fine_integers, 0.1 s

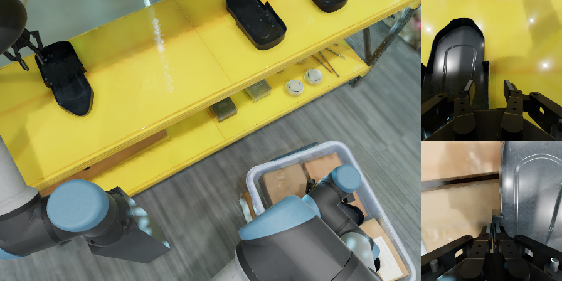R 602 3 -132, -9 2 -100, -31 -95 1, 4. L -3 850 89, -1 -64 -76, -100 2 -1, 43. Camera 186 -28 1004, 19 33 -92, 87 -50 0
60186,323,-13189,-30956,4919,1420,409,-267,84983,8897,17976,-18323,6626,4282

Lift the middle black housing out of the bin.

60185,323,-10872,-30969,4901,1413,45,-323,85957,10915,17998,-18336,6615,4298
